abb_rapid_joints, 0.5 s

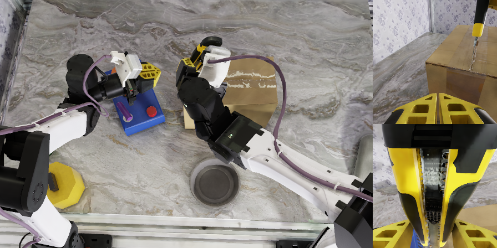R joints 50 97 71 2 37 36, 392 4 251, 93 17 -32, 5 -94 -35, 35. L joints -10 104 49 41 56 12, 413 103 172, 41 -90 -14, -91 -42 0, 0. Camera -3 -5 935, 35 3 -94, 4 -100 -2
T_ROB_R: MoveAbsJ [49.8,96.9,71.0,2.4,37.4,35.9], vmax, fine, tool0;
T_ROB_R: g_MoveTo 34.7;
T_ROB_L: MoveAbsJ [-9.9,104.4,49.3,41.1,56.2,12.4], vmax, fine, tool0;
T_ROB_L: g_MoveTo 0.0;

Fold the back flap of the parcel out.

T_ROB_R: MoveAbsJ [50.3,97.2,70.9,2.6,37.8,36.0], vmax, fine, tool0;
T_ROB_R: g_MoveTo 0.0;
